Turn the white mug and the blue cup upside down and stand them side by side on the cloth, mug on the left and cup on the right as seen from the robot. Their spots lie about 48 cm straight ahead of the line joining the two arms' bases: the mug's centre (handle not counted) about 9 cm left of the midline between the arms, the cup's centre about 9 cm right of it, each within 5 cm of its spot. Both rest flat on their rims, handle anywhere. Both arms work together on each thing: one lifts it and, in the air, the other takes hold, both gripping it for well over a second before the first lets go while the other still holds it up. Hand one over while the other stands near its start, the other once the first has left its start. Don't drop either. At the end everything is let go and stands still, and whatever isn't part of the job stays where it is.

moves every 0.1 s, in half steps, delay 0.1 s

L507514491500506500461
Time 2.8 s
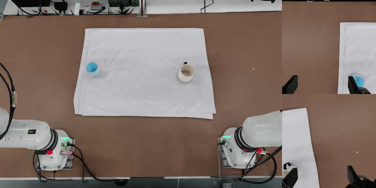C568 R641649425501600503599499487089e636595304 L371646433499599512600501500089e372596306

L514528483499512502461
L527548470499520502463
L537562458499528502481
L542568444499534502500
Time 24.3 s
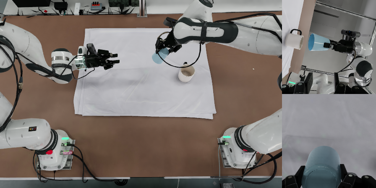C568 R527708394463593496592537509066e614599307 L467703384599489503488403523042e373607326

R488578521507490447490 L502504504
R489586520506490451490 L503504502
R488594521506490454490 L503504502
R494604521503492467490 L503504502
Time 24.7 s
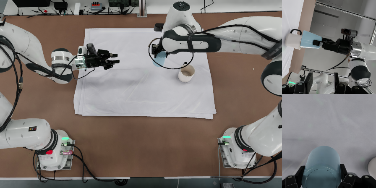C568 R526718394488599499598512512066e607604312 L467703384599489503488403523042e373607326

R497608520502494478490 L502504504
R501582518500494487490 L503504502
R502572520502494491490 L502504504
R501562518504494495490 L502504504
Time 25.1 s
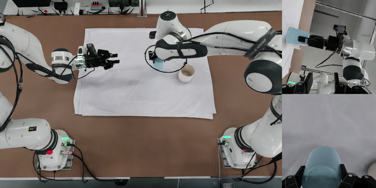C568 R525731395498600498599502514066e600610317 L467703384599489503488403523042e373607326

R499552514504494495490 L502502504
R498552512504494495490 L502500504
R498550509504494495490 L502500504
R498540509504494495490
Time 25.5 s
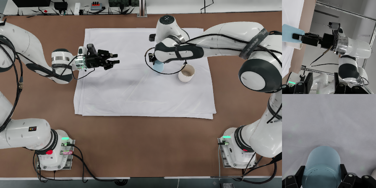C568 R526737396498600498599502514066e598613320 L467703384599489503488404524042e373608326

R498538509504496495490
R498534509504496495490
R498528509505496497490
R498528509505494497490
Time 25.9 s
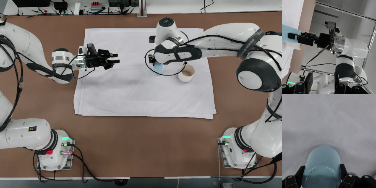C568 R526741396499600498599502513066e598614321 L467703385599488503488404524042e373608327

R499528507504494495490
R499530504504494495490
R499530504502494497490
R498528506502494497490
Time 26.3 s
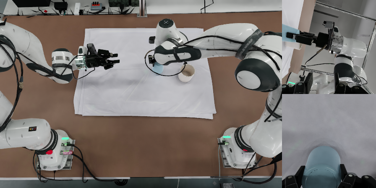C568 R526743396498600499599502514066e597615321 L467703385599488503488404524042e373608327

R499526507502494497490
R499526507502494497490
R499524507502494497490
R498524506502494497490
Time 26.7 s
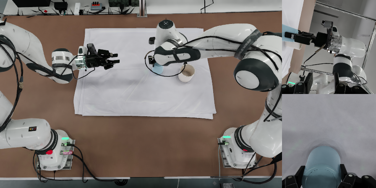C568 R526744396498600499599502513066e597616322 L467703385599488503488404524042e373608327

R498524506502494497490
R498522506502494497490
R498520506502494497490
R498518506504494495490
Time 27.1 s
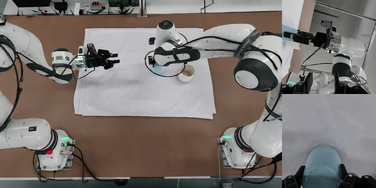C568 R526745396499600498599502513066e596616322 L467703385599488503488404524042e373608327

R498518506504494495490
R498516506502496497490
R498512506
R498506506
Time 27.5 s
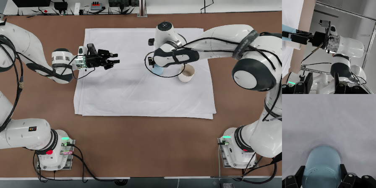C568 R526746396500600499599500516066e596617323 L467703385599488503488404524042e373608327

R499500504
hold
hold
hold
